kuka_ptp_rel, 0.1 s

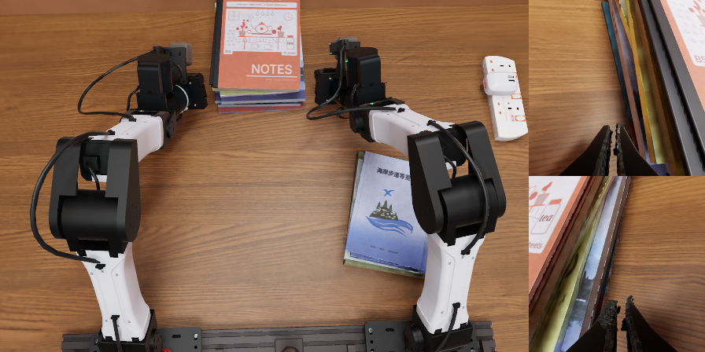R joints 12 127 75 12 -12 13, 548 -102 50, 72 36 -60, 21 -93 -30, 3. L joints -5 124 71 14 16 -10, 544 163 50, 73 -34 -60, -18 -93 31, 2. Camera 32 35 897, 32 -1 -95, -3 -100 0

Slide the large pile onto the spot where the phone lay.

R: PTP_REL {A1 0.30, A2 0.91, A3 -0.24, A4 1.09, A5 0.04, A6 0.46}
R: GRIP(0.0)
L: PTP_REL {A1 -0.09, A2 0.83, A3 -0.16, A4 0.99, A5 0.62, A6 -0.43}
L: GRIP(0.4)
